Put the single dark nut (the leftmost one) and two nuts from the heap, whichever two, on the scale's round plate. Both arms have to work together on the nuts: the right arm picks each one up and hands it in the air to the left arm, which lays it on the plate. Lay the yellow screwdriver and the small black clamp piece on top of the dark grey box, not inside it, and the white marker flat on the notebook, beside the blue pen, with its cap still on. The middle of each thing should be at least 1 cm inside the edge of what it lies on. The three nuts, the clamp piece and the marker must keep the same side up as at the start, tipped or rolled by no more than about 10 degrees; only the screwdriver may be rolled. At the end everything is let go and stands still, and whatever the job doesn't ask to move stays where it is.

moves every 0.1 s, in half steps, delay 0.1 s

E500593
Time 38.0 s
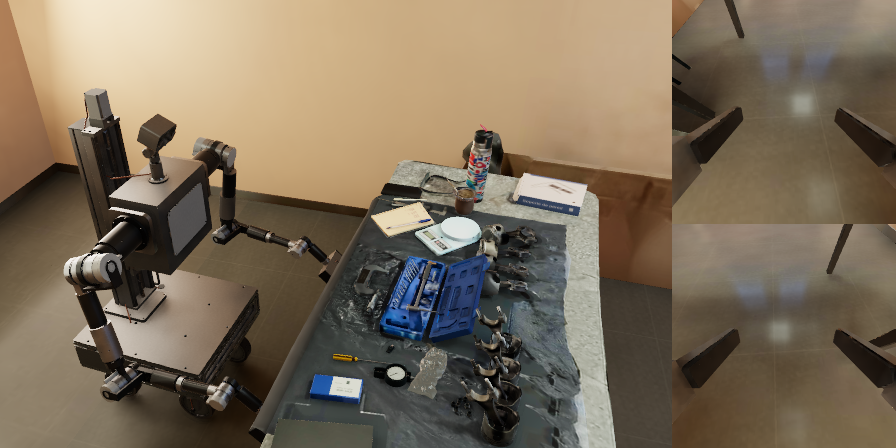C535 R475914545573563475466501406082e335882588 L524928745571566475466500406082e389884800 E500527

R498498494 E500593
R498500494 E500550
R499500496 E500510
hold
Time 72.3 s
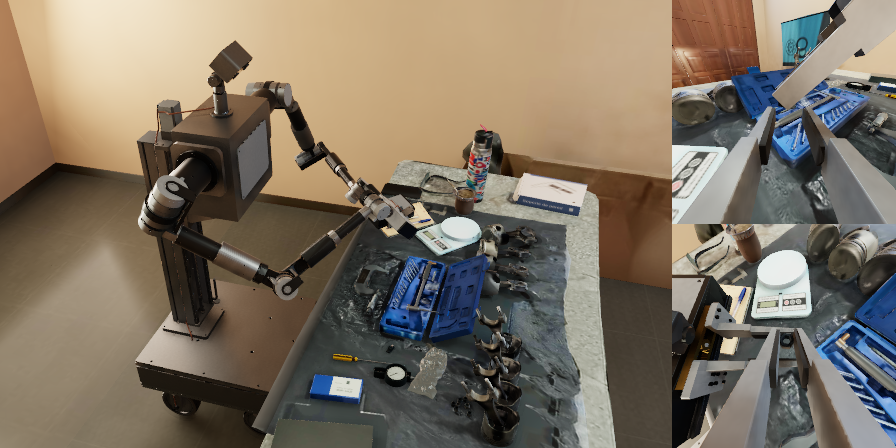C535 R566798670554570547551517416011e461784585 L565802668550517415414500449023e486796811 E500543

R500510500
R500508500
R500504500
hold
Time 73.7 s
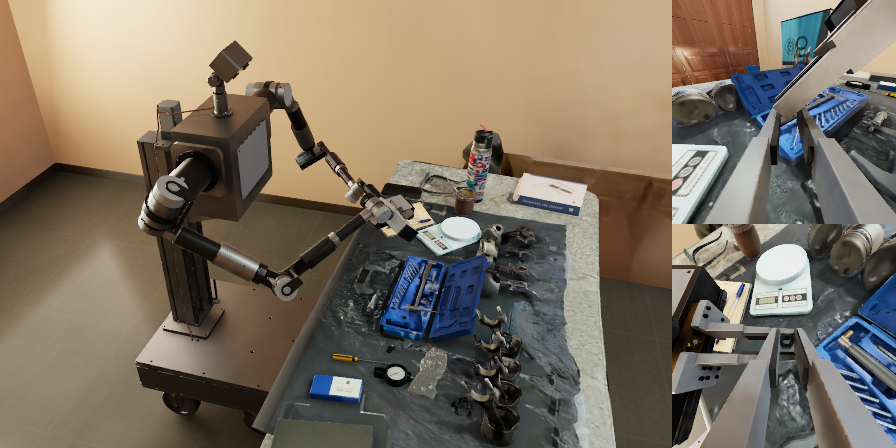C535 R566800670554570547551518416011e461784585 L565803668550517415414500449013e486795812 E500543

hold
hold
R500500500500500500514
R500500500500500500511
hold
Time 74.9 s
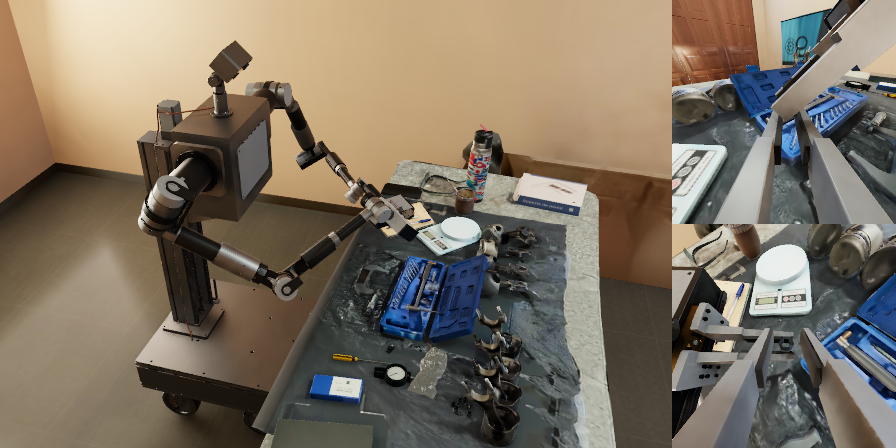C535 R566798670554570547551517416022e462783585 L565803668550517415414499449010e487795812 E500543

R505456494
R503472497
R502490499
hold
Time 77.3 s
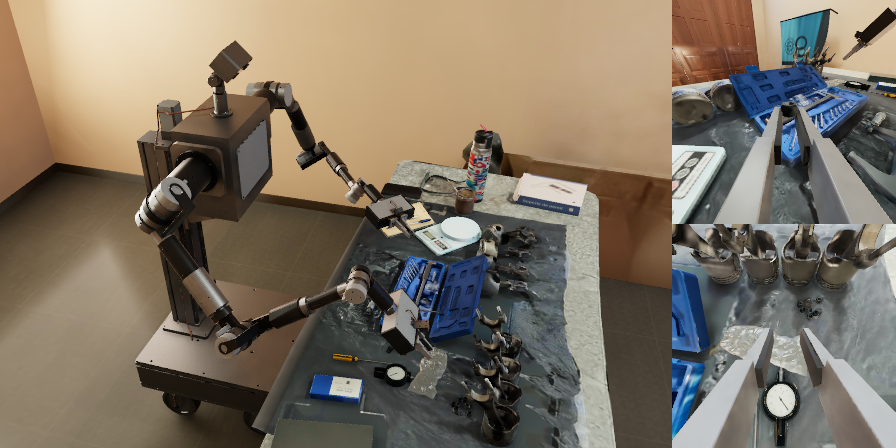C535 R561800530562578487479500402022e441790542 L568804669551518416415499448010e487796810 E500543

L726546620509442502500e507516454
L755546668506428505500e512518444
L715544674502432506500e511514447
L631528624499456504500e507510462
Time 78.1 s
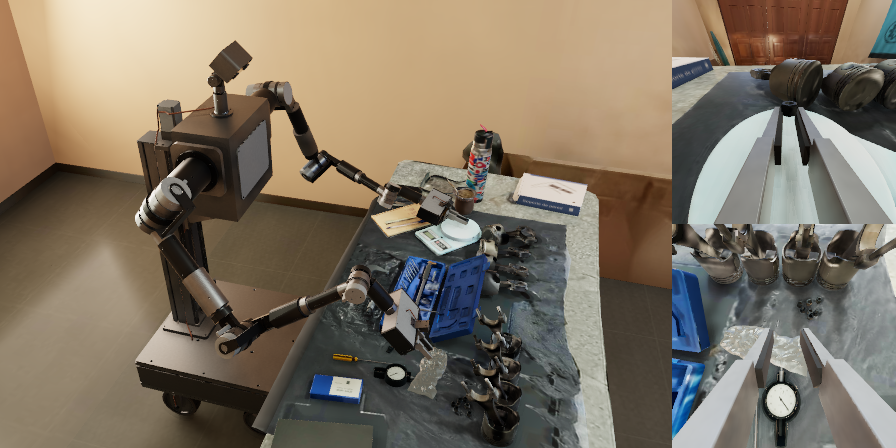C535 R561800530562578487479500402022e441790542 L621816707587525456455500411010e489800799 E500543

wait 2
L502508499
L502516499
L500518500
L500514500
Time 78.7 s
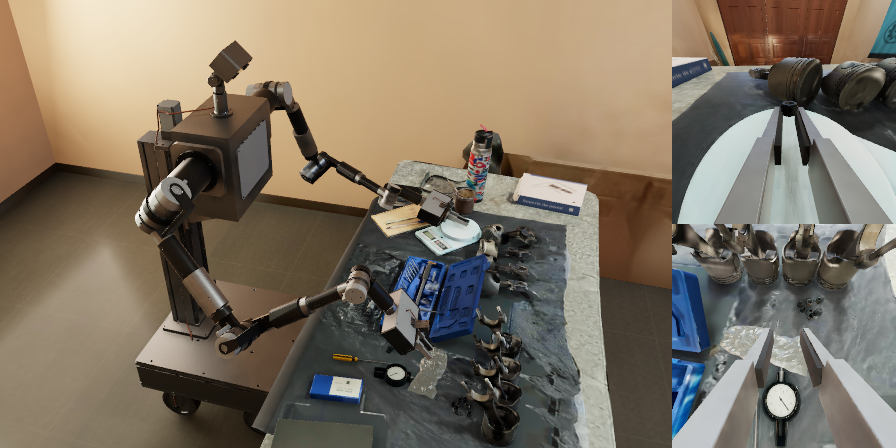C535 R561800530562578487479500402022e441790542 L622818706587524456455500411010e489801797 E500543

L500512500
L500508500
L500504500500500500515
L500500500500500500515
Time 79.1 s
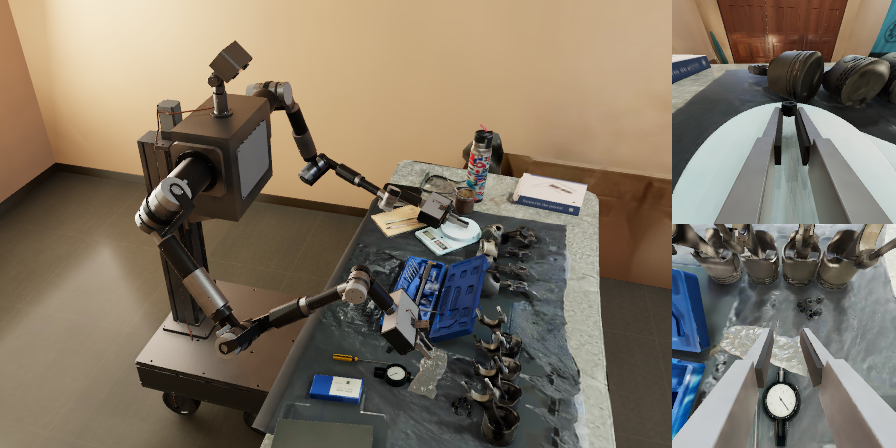C535 R561800530562578487479500402022e441790542 L622819706587524456455500411019e488802796 E500543

L501500502500500500505
hold
hold
hold
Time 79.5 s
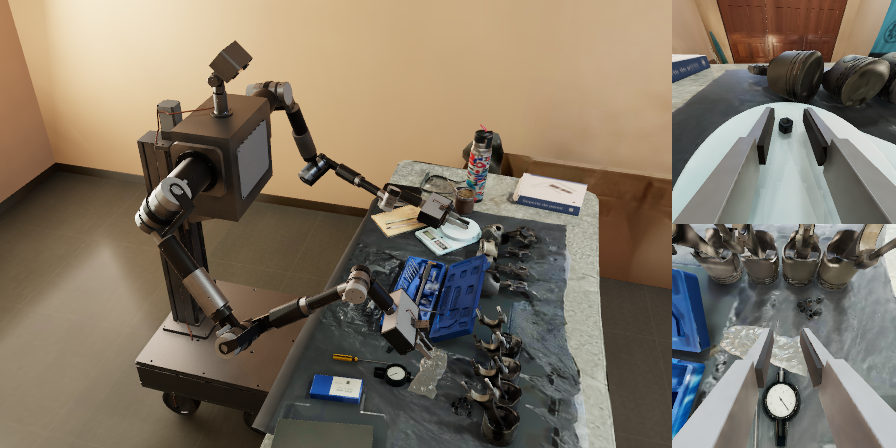C535 R561800530562578487479500402022e441790542 L622819706587524456455500411025e488801797 E500543

L493480504
L487458506
L476446511
L465442517
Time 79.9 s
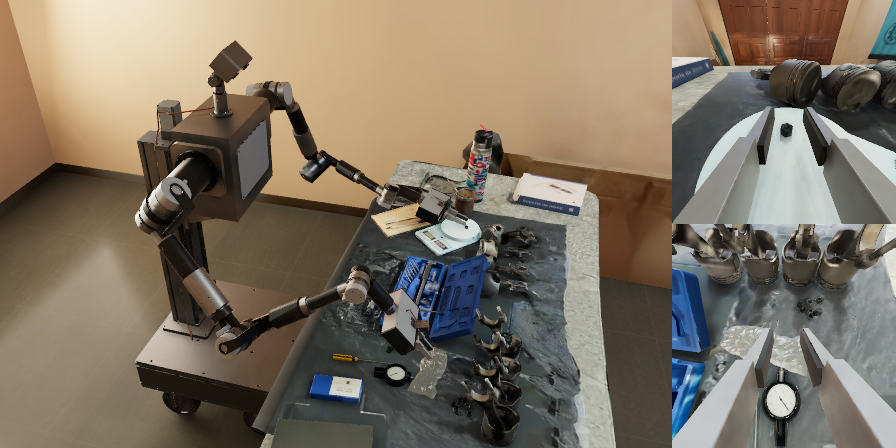C535 R561800530562578487479500402022e441790543 L619812707587524456455499411025e489799801 E500543

L478464511
L492494502
L500502500
hold
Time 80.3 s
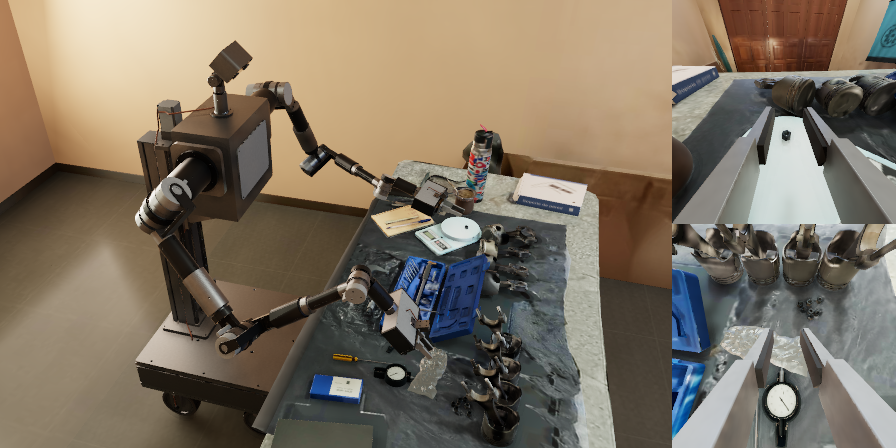C535 R561800531562578487480500402022e441790543 L616808709587524456455499411025e489797806 E500543

hold
hold
L448494436499522498500e498498507
L316482311498568494500e495492525
L348486353499554496500e496492520
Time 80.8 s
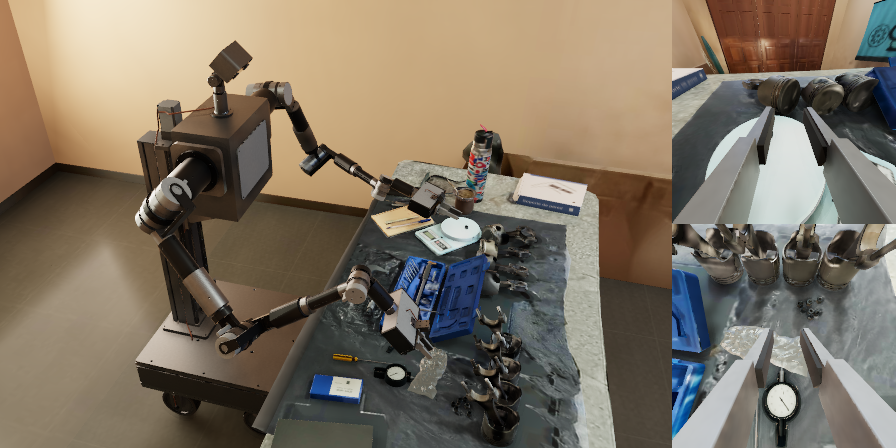C535 R561800531562578487480500402022e441790543 L600806690575521437436501423025e489796808 E500543

L301482359494558495500e494492523
L280470364490562495500e495490525
L370488428494534500500e498494513
L477500492500506500500
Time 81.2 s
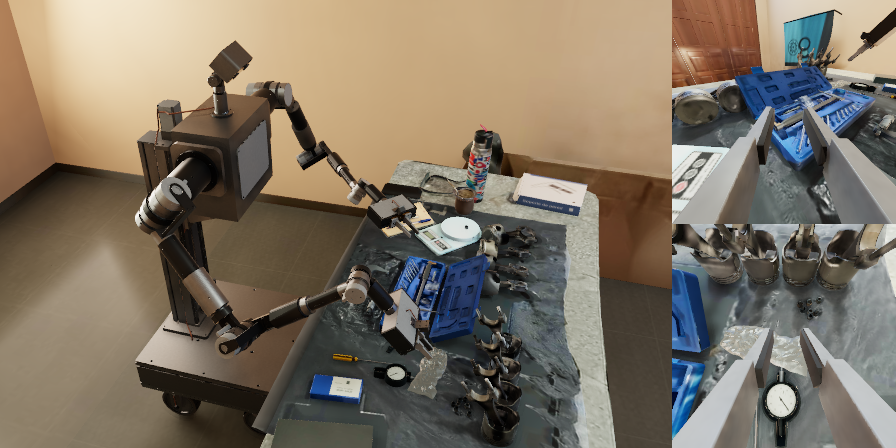C535 R561800530562578487479500402022e441790543 L566802668550517415414499449025e488795812 E500543

hold
hold
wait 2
R506504492500504500500e504496501
R522514475502514499500e514492506
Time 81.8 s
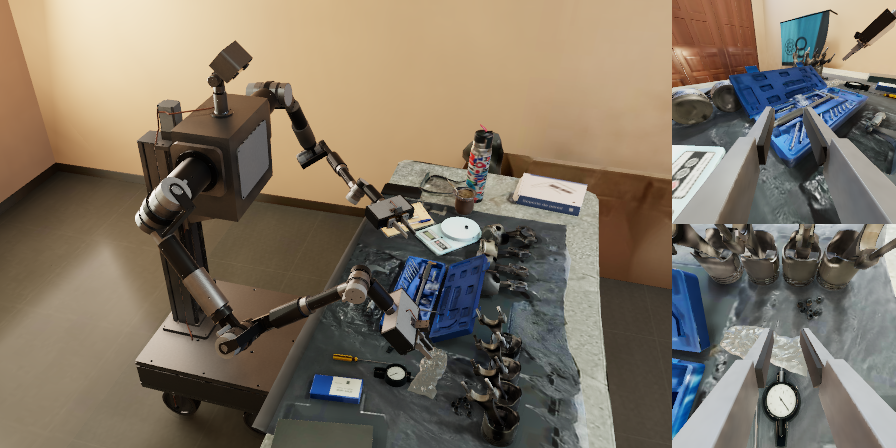C535 R562800530562578487479500402022e442790543 L565803668549517415414499450025e488795812 E500543

R543526454504528499500e527486515
R556538442504538499500e540478523
R563548437503542497500e548474527
R563552437499544496500e551470531
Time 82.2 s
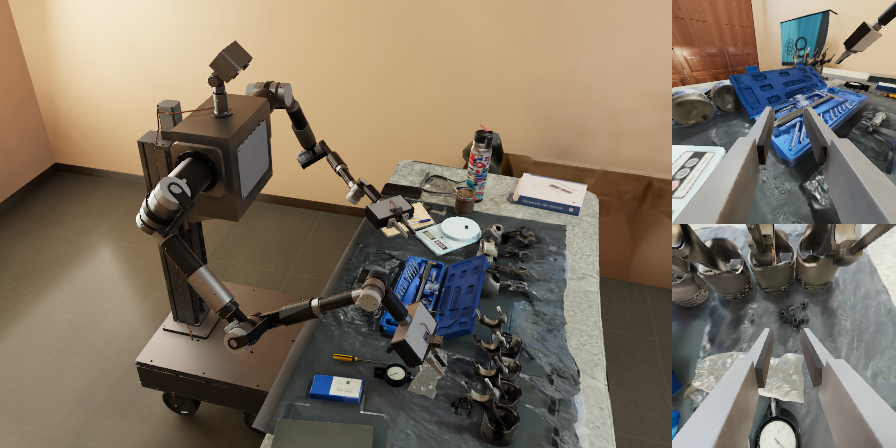C535 R571807519558577475457503410022e447787546 L565803668549517415414499450025e488795812 E500543

R556554443495542497500e552466534
R549548456494534495500e550464535
R543542468493528496500e543466531
R534536479493522496500e538468528
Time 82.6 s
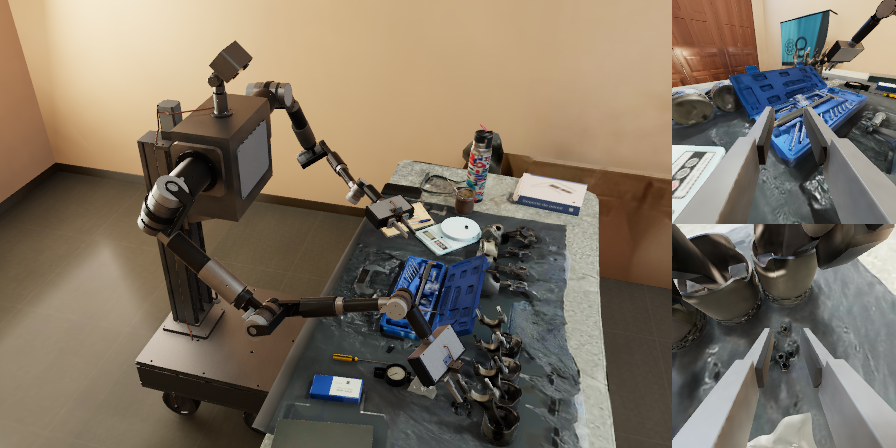C535 R583819506549574454431501428022e458780553 L565803668549517415414499450025e488795812 E500543

R526524490493512496500e528476523
R515514495496506499500e517486514
R506504498e507492504
hold
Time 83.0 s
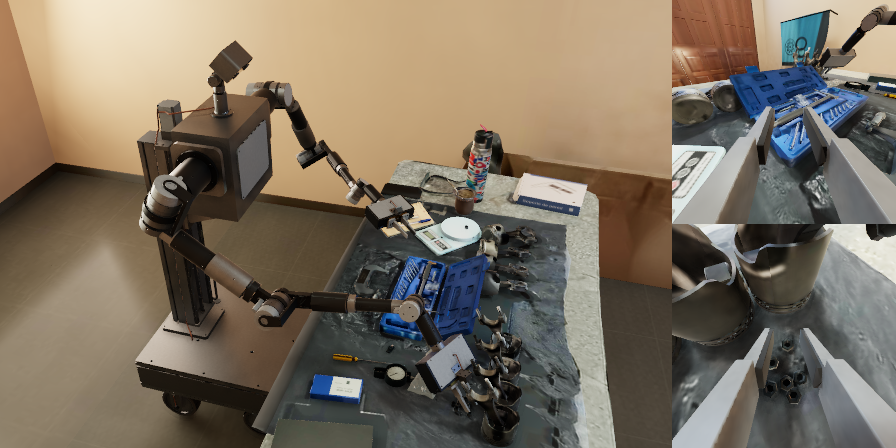C535 R586822505547571448427500432022e462776557 L565803668550517415414499450025e488795812 E500543

hold
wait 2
R500504500
R499506498
R499508498
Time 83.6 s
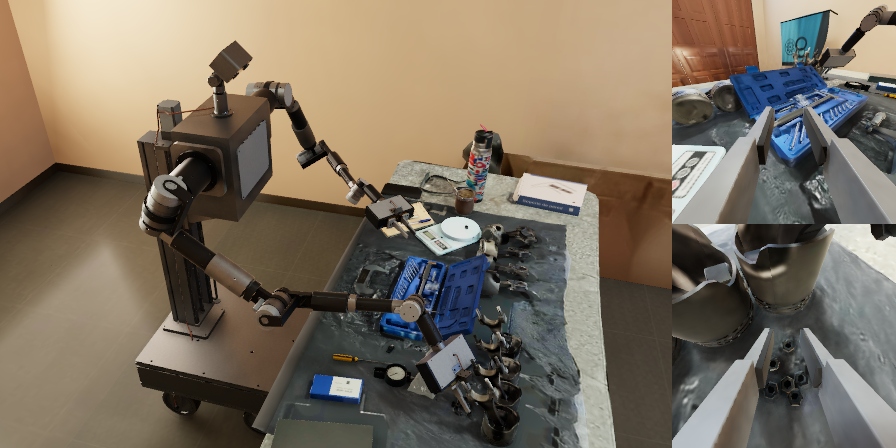C535 R586823505547571448426500432022e463776557 L565803668550517415414499450025e488795812 E500543

R499508498
R499510498499500498500
R499506498
hold
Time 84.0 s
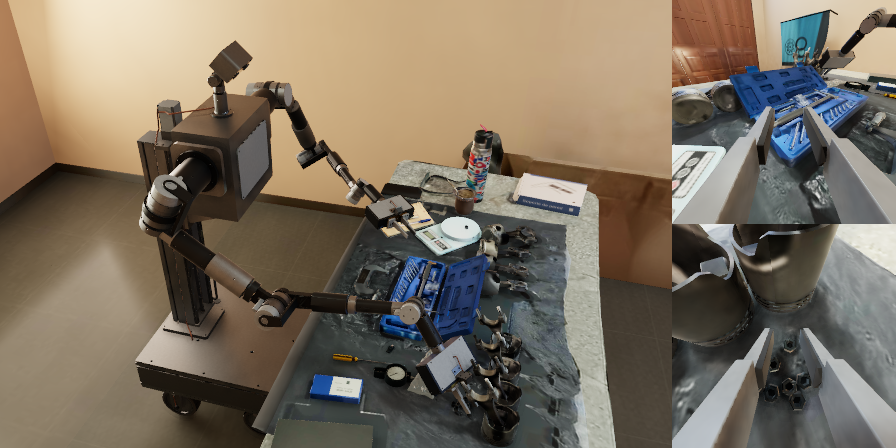C535 R587825505548571448427500432022e462776557 L565803668550517415414499450025e488795812 E500543

hold
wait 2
R501506498
R500510494
R499506496
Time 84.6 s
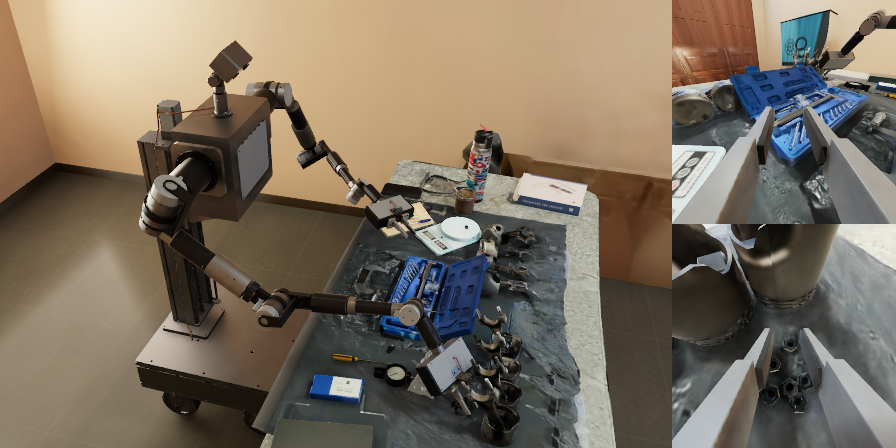C535 R587826505548571448427500432022e462777557 L565803668550517415414499450025e488795812 E500543

R499504498
R500508500
R500508500
R500506500
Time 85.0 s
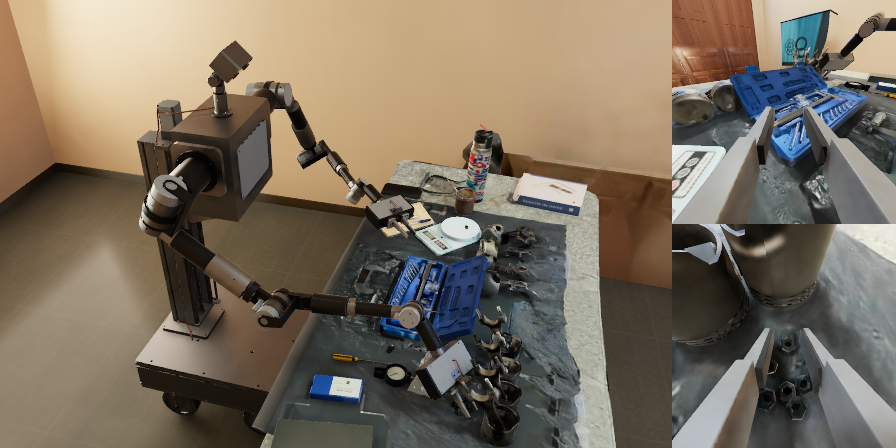C535 R587827504548571448427500432022e462777557 L565803668550517415414499450025e488795812 E500543

R500508500
R500506500
hold
Re505498509
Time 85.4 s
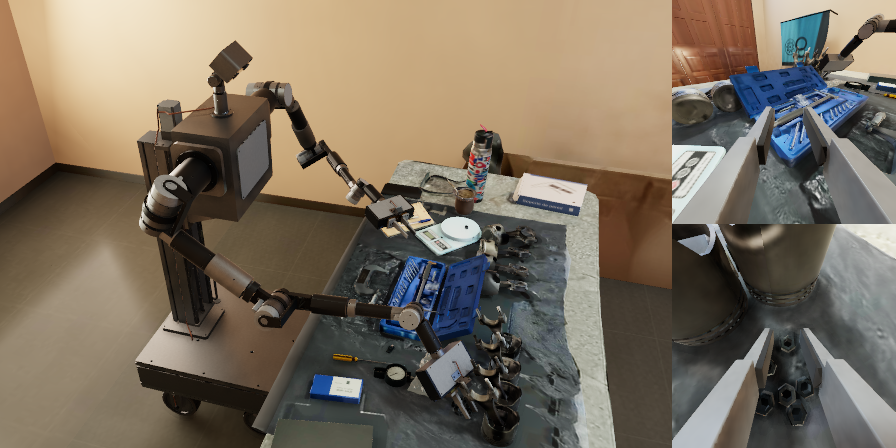C535 R587828504548570448427500432022e462777557 L565803668550517415414499450025e488795812 E500543

Re505498509
R499502502
hold
hold
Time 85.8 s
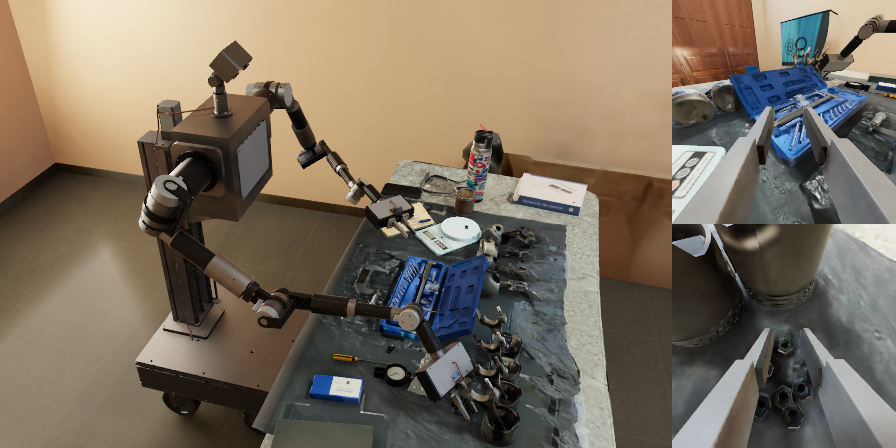C535 R587828503548570448427500432022e462777557 L565803668549517415414499450025e488795812 E500543

hold
R500500500501500502485
R500500500501500502485
hold
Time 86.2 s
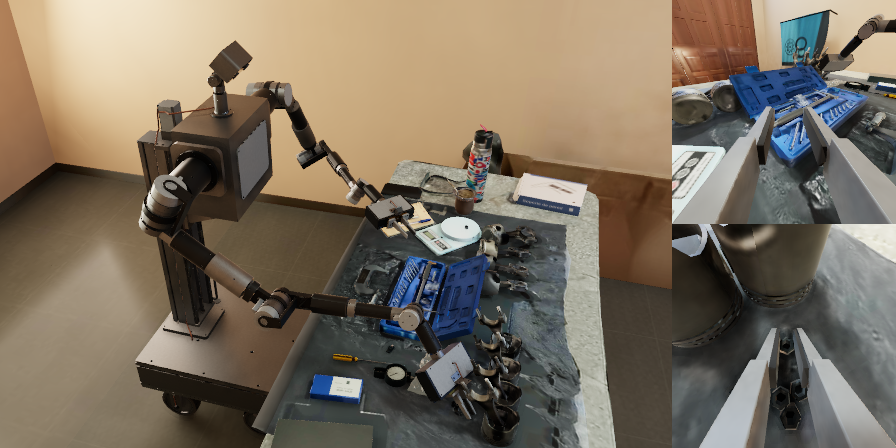C535 R586828503548571448426499432010e462777557 L565803668549517415414499450025e488795812 E500543

hold
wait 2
R495476506
R493452511500498500500
R476436530502488501500
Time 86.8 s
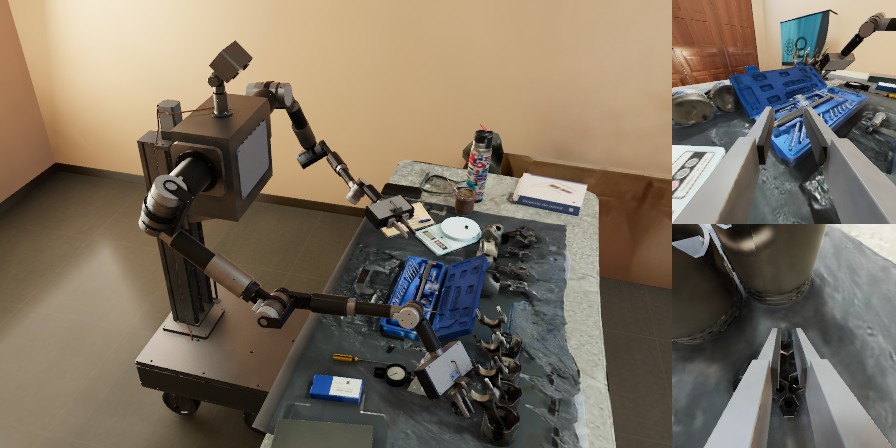C535 R585824505548571448427500432010e460779558 L565803668549517415414499450025e488795812 E500543

R454432549504480505500
R442438557504478505500
R441442561506476505500
R437446563506476505500
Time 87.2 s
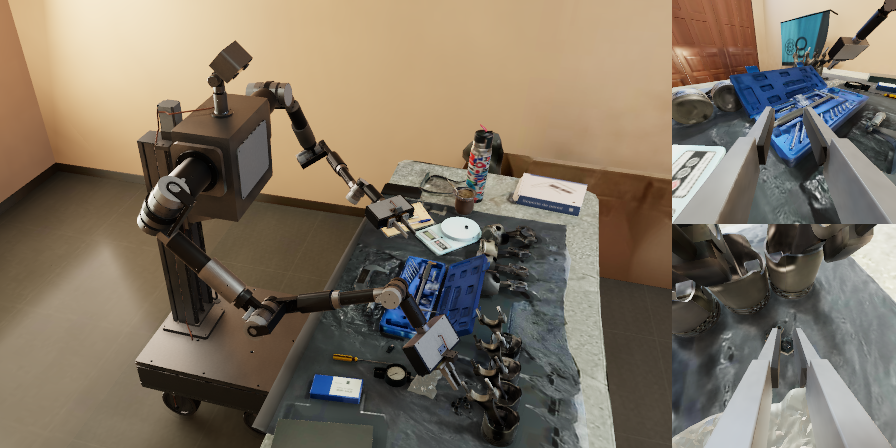C535 R575811518552575460439500420010e454786558 L565803668550517415414499450025e488795812 E500543

R437444563504478505500
R444452556504480505500
R452456548503482503500
R474476524501492502500
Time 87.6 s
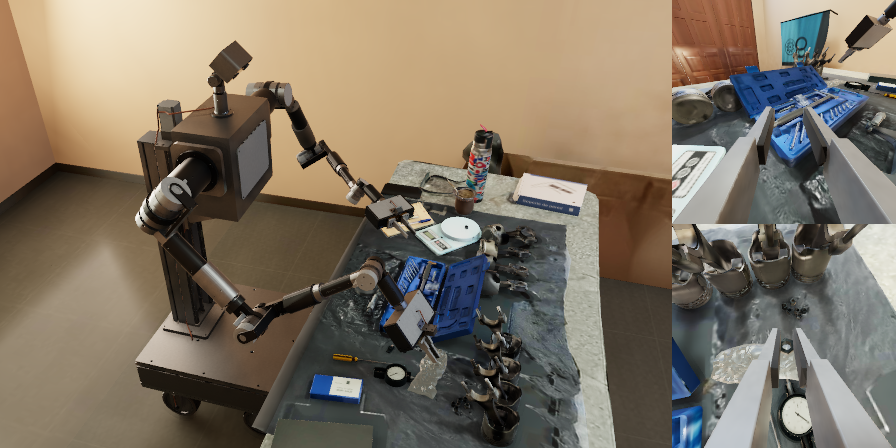C535 R563800530555578471452501412010e448791557 L565803668550517415414499450025e488795812 E500543

R495492504
hold
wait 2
R515502537502490499500e503500510
R550510639506468498500e515498537
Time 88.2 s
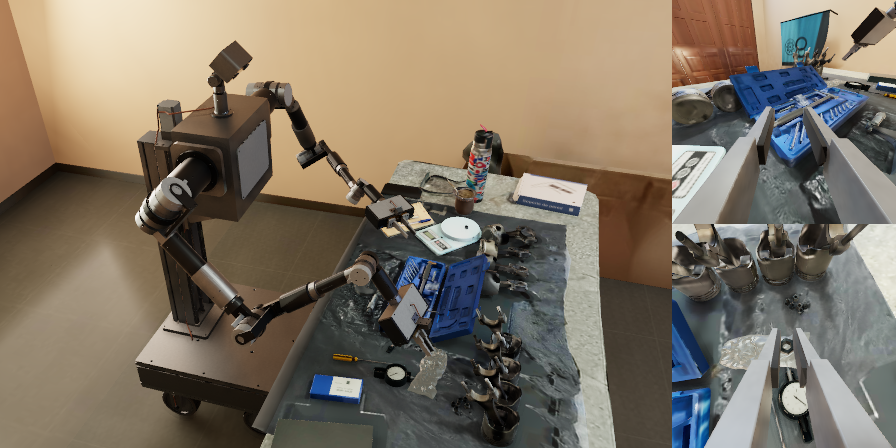C535 R562800533556578472455501411010e449791560 L565803668549517415414499450025e488795812 E500543

R579512769509442495500e529496570
R577504874512422492500e538490597
R538498737509450495500e523492562
R512490755509448495500e523488568
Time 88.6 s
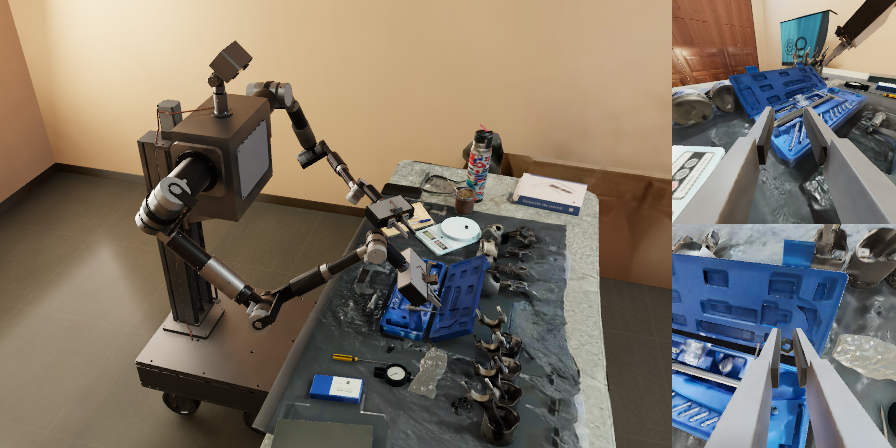C535 R576801592564577505497509400010e454790573 L565803669550517415414499449025e488795812 E500543

R488480862514426492500e528480594
R480484752509450495500e516486568
R466478705507460496500e513484559
R446476735510454493500e513482565
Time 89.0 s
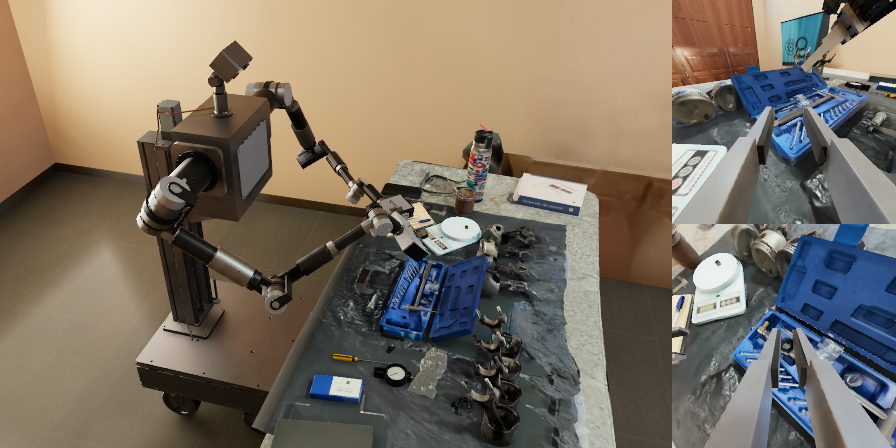C535 R573798645559573535535516408010e457787587 L565803668550517415414499450025e487794813 E500543

R449480686507464494500e507486552
R479492569501486498500e504492522
R498498513
hold
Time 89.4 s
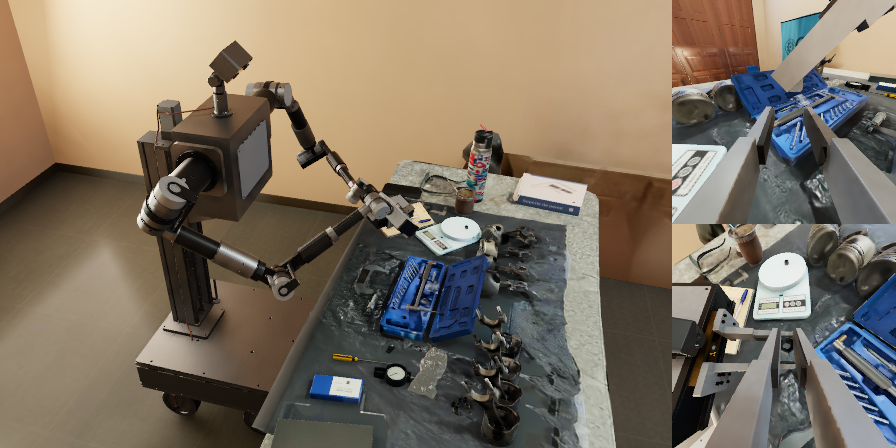C535 R566795670554570547551517415010e459786594 L565803668550517415414499449025e487794813 E500543

hold
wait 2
R498508501
R496514501
R498516501
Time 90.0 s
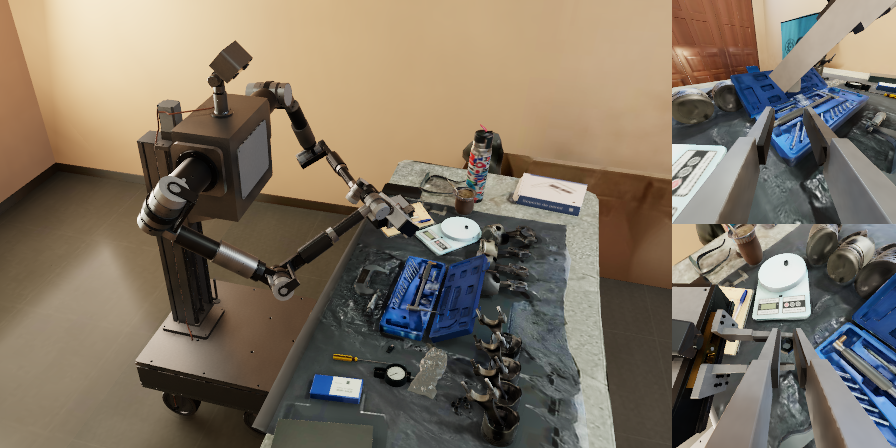C535 R566796670555569547551517416010e458786593 L565803668550517415414499449025e487794813 E500543

R500512500e506496479
R498508501e508494477
R501508496
R499510498
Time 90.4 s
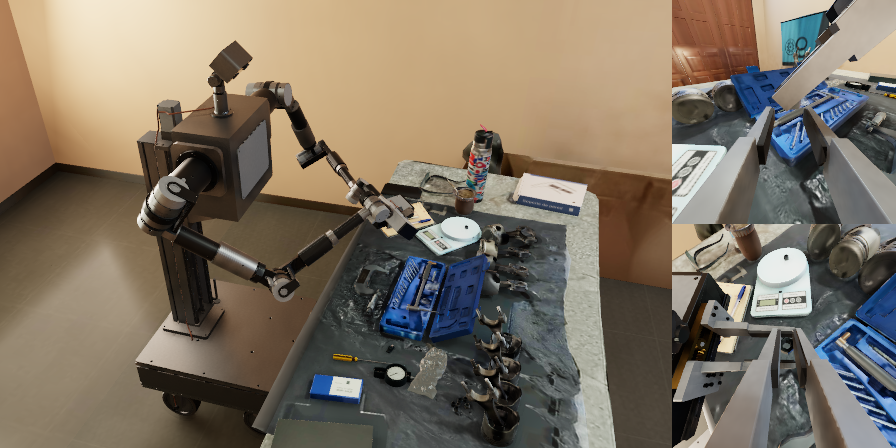C535 R566799670555570547551517415010e458786591 L565803668550517415414499449025e487794813 E500543

R498510501
R498510501
R498506501e508494483
Re508492485
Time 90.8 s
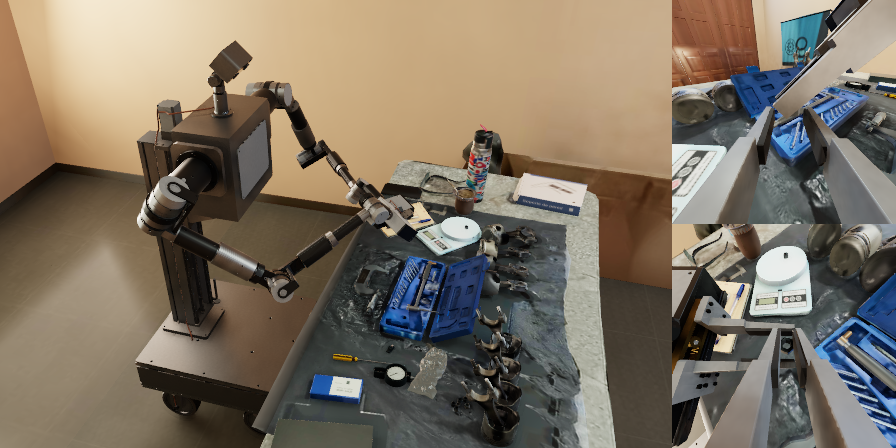C535 R565801671554570547551517416010e458787590 L565803668550517415414499449025e487794813 E500543

R503500497
hold
hold
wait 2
L500498500500500500483
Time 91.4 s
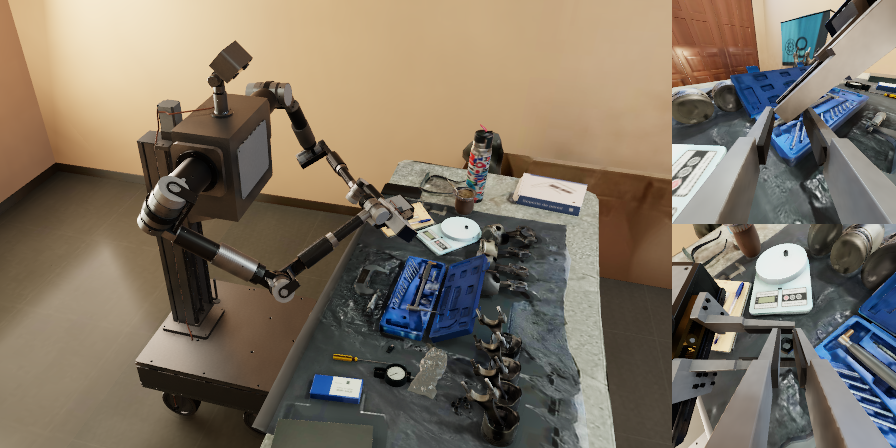C535 R565801670554570547551517415010e459786589 L565803668550517415414499449025e488794813 E500543

L499498498500500500483
L502500499500500500495
hold
hold
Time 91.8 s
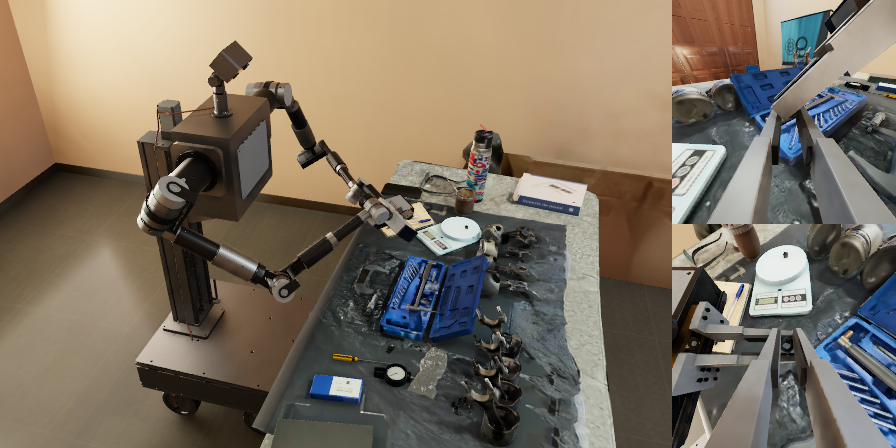C535 R566800670555569547550517415010e459786589 L565803668550517415414499449012e488794813 E500543

hold
L499500498500500500504
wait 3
R498498501501500502512
R500498500501500502512
R502500499500500500505
hold
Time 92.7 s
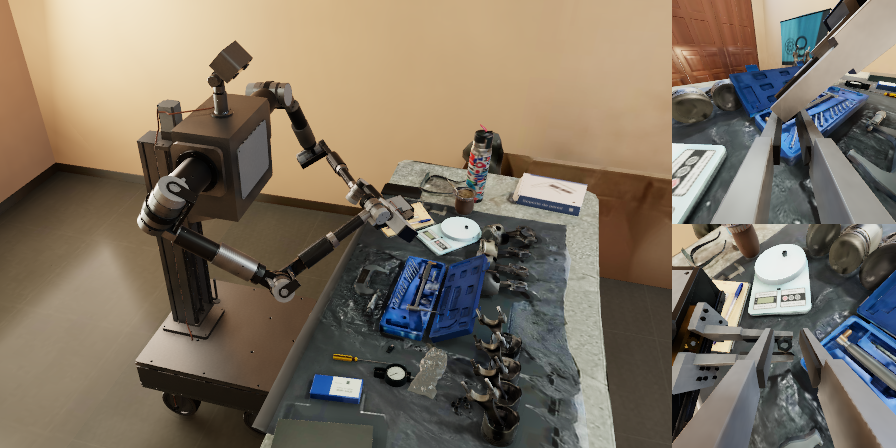C535 R566801670554570546550517415021e459786588 L565803668550517415414499450011e488794813 E500543

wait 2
R501486498
R501472496
R505462494
R505456494
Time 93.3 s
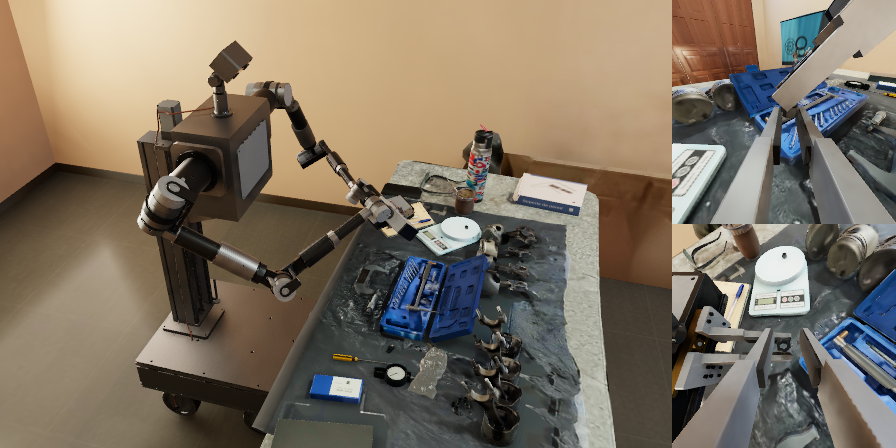C535 R566797669554570546550517415021e460784588 L565803668550517415414499450011e488794813 E500543

R503472497
R502490499
hold
hold
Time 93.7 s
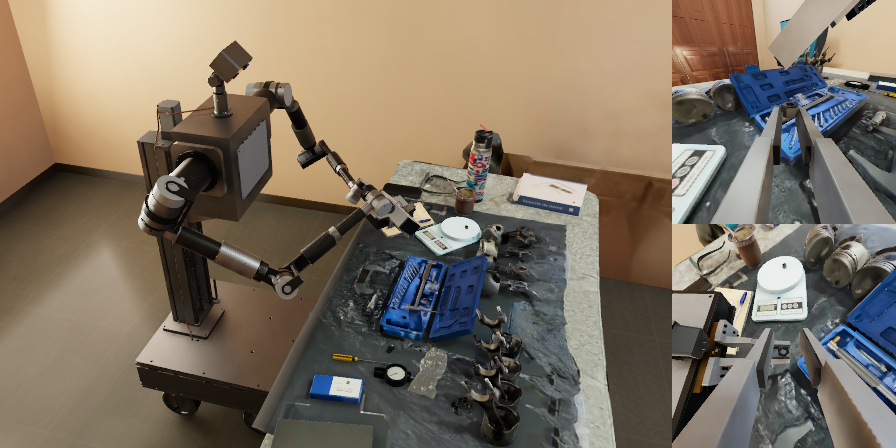C535 R567793669554570546551517415021e461783586 L565803668550517415414499450011e488794813 E500543

R511504466500506500500e496504487
R534516369497520503500e488514453
R554530246493538506500e476524411
R548538142489554505500e459530376
R523524266493534504500e470520419
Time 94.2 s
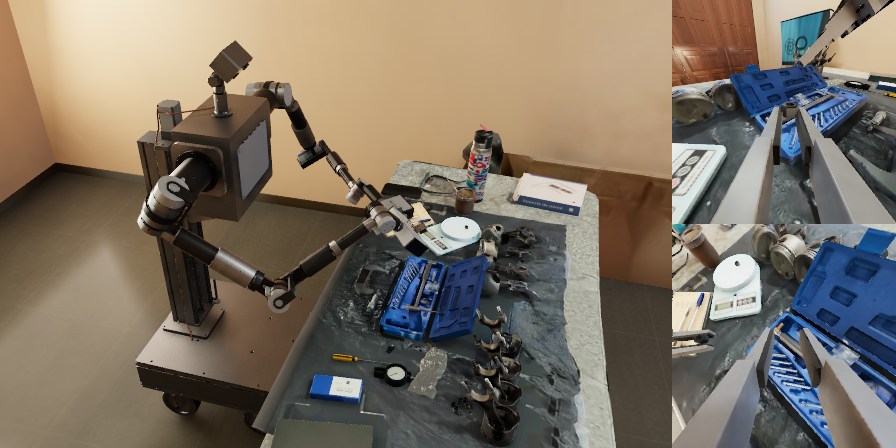C535 R575798622562573529527514405021e458786574 L565803668550517415414499450011e488794813 E500543

R497518244491538505500e462514415
R466514138485554507500e440516384
R472510243488538503500e457510417
R454500282488532503500e456504430
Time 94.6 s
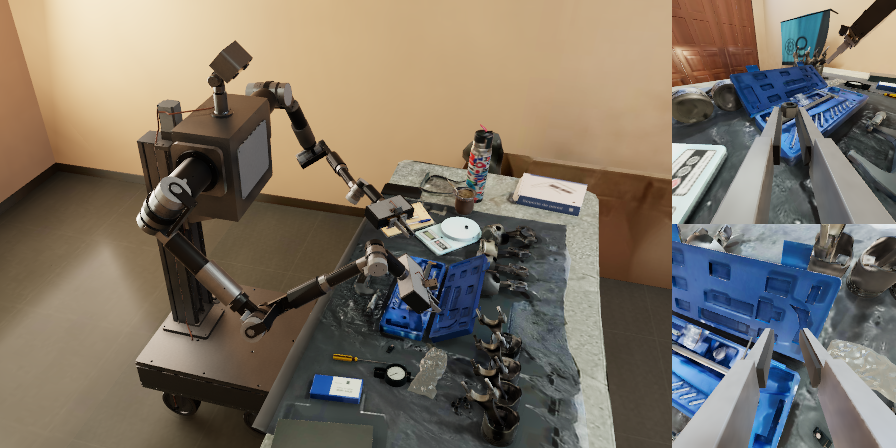C535 R571801565564577504498507400021e448790554 L565803667549517415413499450011e488794813 E500543

R431492251487538504500e449502421
R440490299490532503500e456500436
R473496424496512501500e482500474
R494500487
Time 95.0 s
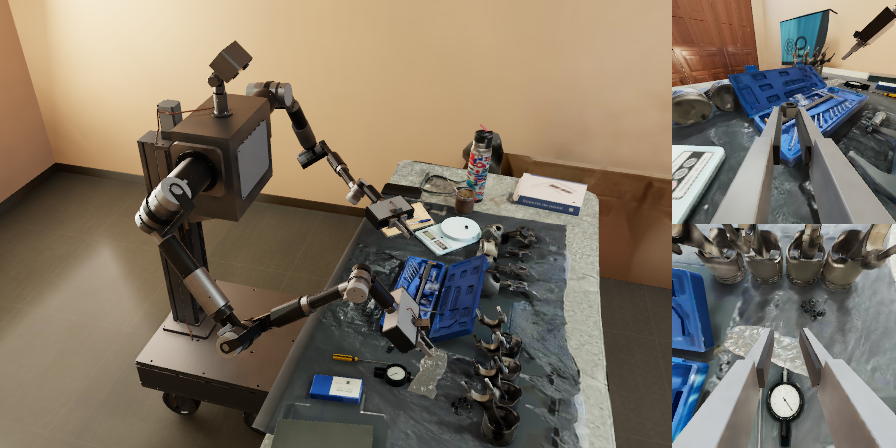C535 R561800530561578487479500402021e441790543 L565803667549517415413499450011e488794812 E500543

hold
hold
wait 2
L535508521502490501500e502498499
L619530575507468502500e496502495
